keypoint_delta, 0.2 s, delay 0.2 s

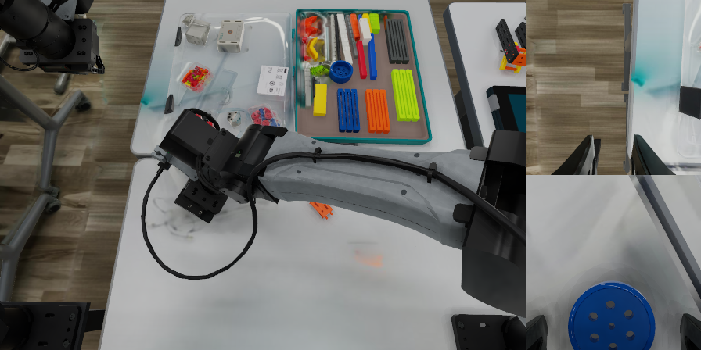R -118 534 199, -43 88 22, 45 0 89, 84. L -300 410 367, -1 95 31, 100 1 0, 25. Camera 553, -1 93 37, 100 1 0

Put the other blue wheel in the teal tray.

R500501499518500536481499464 L500500500504500500495500500
